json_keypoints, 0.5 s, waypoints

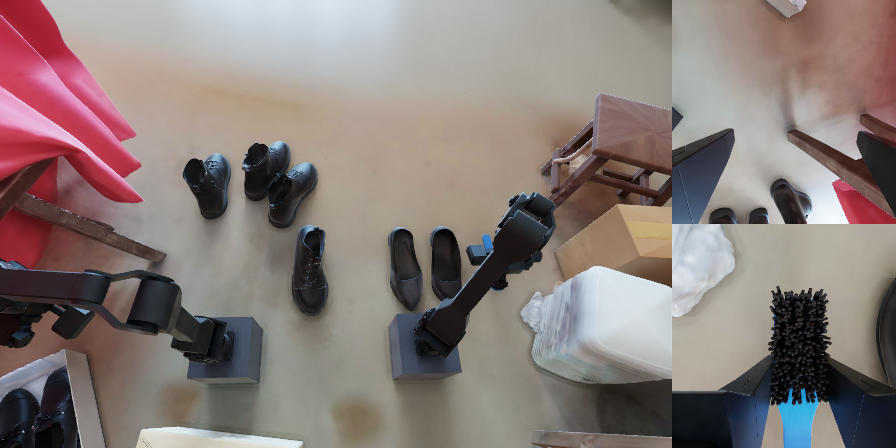R 207 -499 79, -37 -8 -92, -1 100 -8, 28. L 68 540 326, 19 17 -97, 50 83 25, 86. Camera -154 -18 1085, 46 -2 -89, -2 -100 1
{"right": {"points": [251.3, -490.1, 189.9, 206.7, -522.8, 80.8, 206.4, -475.4, 77.0]}, "left": {"points": [44.4, 519.1, 442.2, 94.2, 583.7, 339.5, 41.3, 495.7, 313.2]}}

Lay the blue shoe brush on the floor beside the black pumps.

{"right": {"points": [249.5, -487.8, 170.7, 205.0, -506.0, 60.4, 204.7, -486.1, 59.0]}, "left": {"points": [44.4, 518.9, 442.1, 94.3, 583.5, 339.4, 41.4, 495.5, 313.1]}}
